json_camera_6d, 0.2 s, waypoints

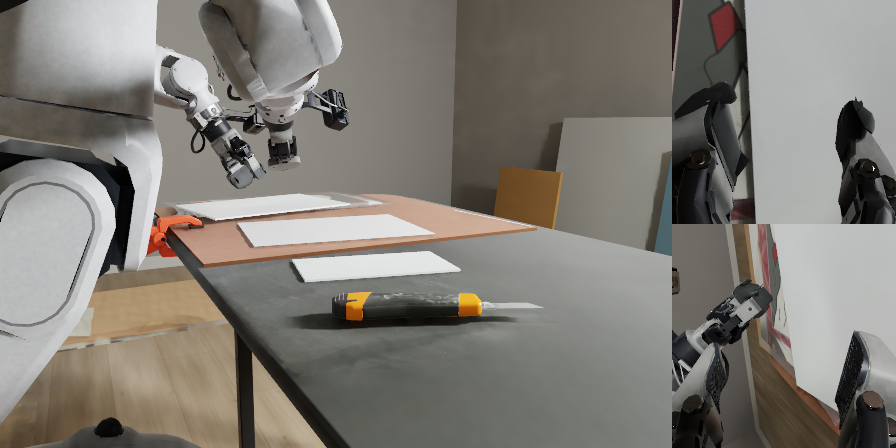R -103 -141 1073, -5 37 93, 19 92 -35, 74. L -183 -102 1244, 58 79 20, 54 -19 -82, 59. Camera 189, -1 -98 -18
{"right": {"position": [-0.103, -0.141, 1.073], "rotation": [0.981, -0.161, 0.113, 0.191, 0.916, -0.352], "gripper": 0.074}, "left": {"position": [-0.183, -0.102, 1.244], "rotation": [0.610, -0.581, 0.538, 0.544, -0.186, -0.818], "gripper": 0.059}}

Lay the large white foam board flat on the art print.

{"right": {"position": [-0.111, -0.127, 1.092], "rotation": [0.950, -0.269, 0.159, 0.311, 0.856, -0.412], "gripper": 0.075}, "left": {"position": [-0.183, -0.101, 1.244], "rotation": [0.610, -0.582, 0.538, 0.545, -0.185, -0.818], "gripper": 0.060}}
